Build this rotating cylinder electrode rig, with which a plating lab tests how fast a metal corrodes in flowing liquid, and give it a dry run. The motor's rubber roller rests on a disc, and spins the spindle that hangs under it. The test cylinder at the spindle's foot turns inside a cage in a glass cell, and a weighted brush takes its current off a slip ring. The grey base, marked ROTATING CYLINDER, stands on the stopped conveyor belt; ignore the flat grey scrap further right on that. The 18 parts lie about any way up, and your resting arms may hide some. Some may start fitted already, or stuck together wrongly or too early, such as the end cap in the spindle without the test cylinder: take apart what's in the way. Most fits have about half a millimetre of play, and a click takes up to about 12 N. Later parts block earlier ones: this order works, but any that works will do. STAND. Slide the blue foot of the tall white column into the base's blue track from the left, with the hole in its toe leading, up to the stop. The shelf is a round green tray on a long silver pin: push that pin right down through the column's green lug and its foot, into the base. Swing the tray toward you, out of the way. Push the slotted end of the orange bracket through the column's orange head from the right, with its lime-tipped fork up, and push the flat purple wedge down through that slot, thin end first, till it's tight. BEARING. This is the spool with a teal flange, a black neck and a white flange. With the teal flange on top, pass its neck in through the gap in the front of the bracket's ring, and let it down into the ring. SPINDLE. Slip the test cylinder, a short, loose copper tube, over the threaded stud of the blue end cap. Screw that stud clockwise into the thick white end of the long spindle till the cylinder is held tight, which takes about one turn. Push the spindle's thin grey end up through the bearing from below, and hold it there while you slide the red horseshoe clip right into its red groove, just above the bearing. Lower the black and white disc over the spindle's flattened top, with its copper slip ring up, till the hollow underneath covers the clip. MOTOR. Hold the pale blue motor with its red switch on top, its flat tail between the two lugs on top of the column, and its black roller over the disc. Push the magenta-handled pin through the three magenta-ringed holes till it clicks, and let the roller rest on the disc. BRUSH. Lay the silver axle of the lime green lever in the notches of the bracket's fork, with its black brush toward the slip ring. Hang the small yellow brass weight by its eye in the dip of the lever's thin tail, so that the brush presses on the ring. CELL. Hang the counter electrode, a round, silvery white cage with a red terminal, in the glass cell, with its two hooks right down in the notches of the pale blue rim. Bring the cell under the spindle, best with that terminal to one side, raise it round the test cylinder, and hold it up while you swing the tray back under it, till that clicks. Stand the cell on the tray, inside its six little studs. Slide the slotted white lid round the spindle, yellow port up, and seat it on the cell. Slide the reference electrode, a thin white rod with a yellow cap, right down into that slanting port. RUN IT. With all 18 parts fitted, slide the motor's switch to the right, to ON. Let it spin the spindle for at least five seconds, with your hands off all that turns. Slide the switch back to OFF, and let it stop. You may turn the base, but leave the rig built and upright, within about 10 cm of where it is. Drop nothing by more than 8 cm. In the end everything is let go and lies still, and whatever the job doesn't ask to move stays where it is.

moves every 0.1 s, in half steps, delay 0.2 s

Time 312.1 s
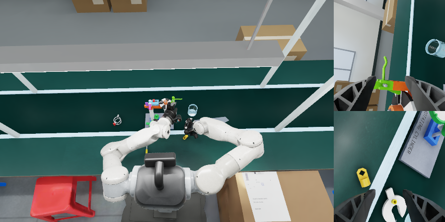C560 R532825395473591533453458578042e597721332 L511766413541536584521585453046e420773330

R501546466509490464500 L503510495486492447508
R504534477506494473500 L500510496485490444511
R501524482503494481500 L501512494484490446507
R503512490503496490500 L500512496485488448509
R499506493 L499512497486488447506
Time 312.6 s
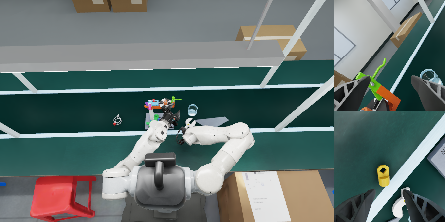C560 R534834389499592540437468571042e588723341 L513768412549524584562557447063e433789308

L499514497486490447505
L498514499485490448500
L499510497488490455500
L499510497490492460500
Re504504497 L498508499494496478500e499500490
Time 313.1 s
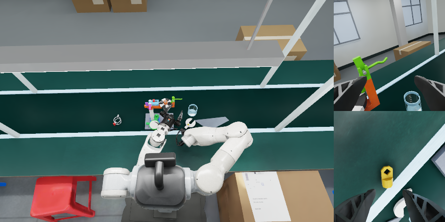C560 R534835389499592540436469570042e587723342 L513770411550510586585515449070e447793291

L495506502497496489500e488502500
Re503502499 Le488502505
L501502498499498490500
L500500500499500493500
hold
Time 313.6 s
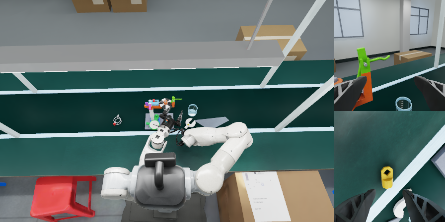C560 R533835388499591540435469570042e587724342 L513771410549506587587501451070e449793288

hold
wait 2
R503524511499496502500
R507548520498490503500
R509548521499494502500
R507538516
